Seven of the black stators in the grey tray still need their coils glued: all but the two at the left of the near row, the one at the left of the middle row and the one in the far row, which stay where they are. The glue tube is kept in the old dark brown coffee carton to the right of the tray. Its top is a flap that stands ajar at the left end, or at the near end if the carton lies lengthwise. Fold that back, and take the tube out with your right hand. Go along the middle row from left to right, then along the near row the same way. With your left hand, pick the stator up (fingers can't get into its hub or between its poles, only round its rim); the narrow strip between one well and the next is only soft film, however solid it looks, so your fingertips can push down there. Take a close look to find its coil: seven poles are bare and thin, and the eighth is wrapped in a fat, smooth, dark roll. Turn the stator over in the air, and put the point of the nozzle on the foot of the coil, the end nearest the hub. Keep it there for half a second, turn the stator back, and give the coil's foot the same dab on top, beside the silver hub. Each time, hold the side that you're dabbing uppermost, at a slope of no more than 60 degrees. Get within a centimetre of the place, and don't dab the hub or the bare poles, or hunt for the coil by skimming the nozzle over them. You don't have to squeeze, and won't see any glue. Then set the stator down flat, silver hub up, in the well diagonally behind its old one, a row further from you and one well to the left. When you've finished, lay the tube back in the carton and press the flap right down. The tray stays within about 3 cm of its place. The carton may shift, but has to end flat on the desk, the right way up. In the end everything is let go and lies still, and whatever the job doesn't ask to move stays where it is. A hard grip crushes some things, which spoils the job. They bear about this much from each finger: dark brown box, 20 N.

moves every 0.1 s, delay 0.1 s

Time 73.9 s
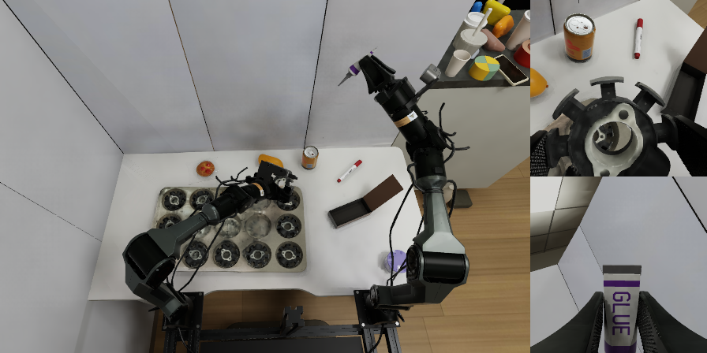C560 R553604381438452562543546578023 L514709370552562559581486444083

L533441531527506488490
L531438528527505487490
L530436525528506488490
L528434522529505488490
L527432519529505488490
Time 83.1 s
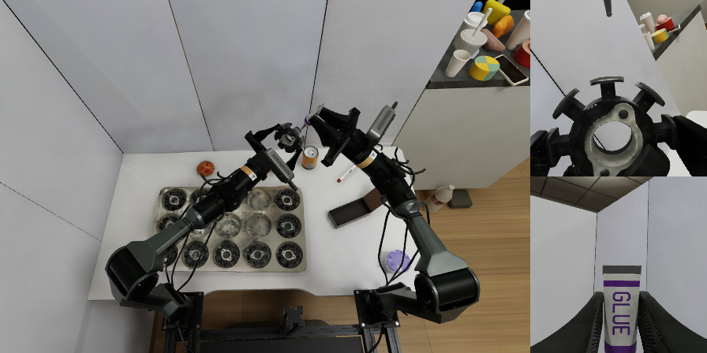C560 R524625356422454542549496587023 L514660368565504576568542439083

R484527493499503493490 L485526481489501506490
R484528493499502493490 L485526481490501506490
R484529494499502492490 L485525481491502506490
R484529495498501492490 L486524481491502506490
R484530495498501492490 L486523482492502506490
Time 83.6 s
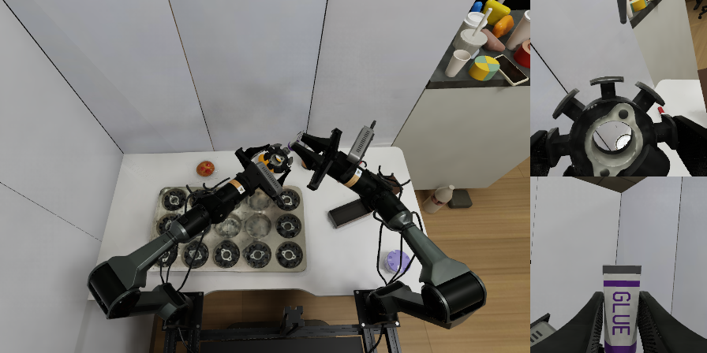C560 R515635347416460536543492590023 L508670360566520573564537432083

R483531495498501492490 L487523482492502506490
R483531496498501492490 L488523482492502506490
R483531496498500492490 L488522483492501505490
R483531497498500492490 L488522483493501505490
R482533498498500492490 L489521484493501504490
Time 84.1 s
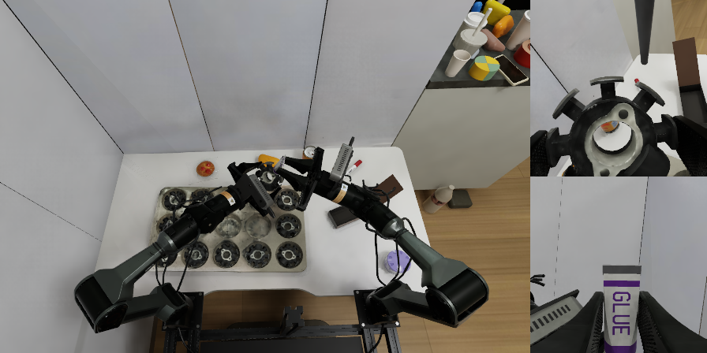C560 R506646338410467529533491594023 L502679352565534568560531426083

R481535499497500491490 L490520484494502505490
R480537500497499491490 L490520484494502505490
R480536500497499491490 L490519484494501504490
R481535500497499491490 L491518486495501504490
R487527505498501492490 L494513491496501503490
